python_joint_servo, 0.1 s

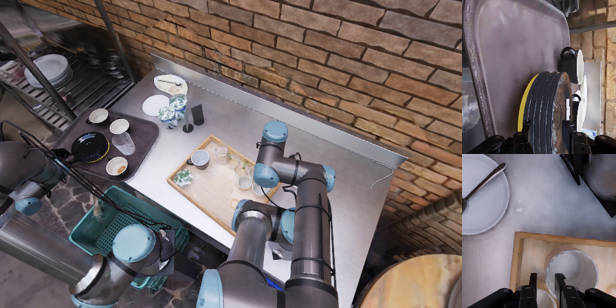R joints 70 -130 148 -108 -90 -72, 232 -204 97, -1 0 -100, -79 61 1, 24. L joints 140 -54 113 -154 -152 174, 442 627 60, 70 -53 -47, 37 -29 88, 42. Camera -188 -47 1000, 51 -3 -86, -9 -100 -2
right.servo_j([1.217, -2.261, 2.590, -1.890, -1.572, -1.260])
right.gripper.move(0.024)
left.servo_j([2.441, -0.945, 1.965, -2.680, -2.650, 3.042])
left.gripper.move(0.042)

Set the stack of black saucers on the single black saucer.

right.servo_j([1.215, -2.261, 2.598, -1.898, -1.571, -1.262])
left.servo_j([2.449, -0.947, 1.964, -2.661, -2.651, 3.060])
left.gripper.move(0.041)
